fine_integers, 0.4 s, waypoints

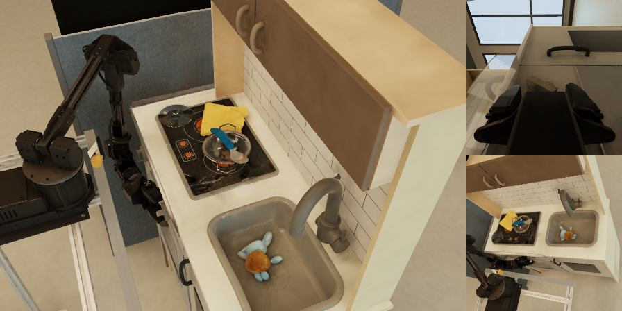R 160 10 3, 26 -96 3, 1 -3 -100, 55. Camera 92 -622 775, 25 66 -71, 93 -36 0
15981,1002,307,-2665,20458,-21069,5530

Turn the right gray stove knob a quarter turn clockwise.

16259,-281,468,-2769,20155,-21223,5600
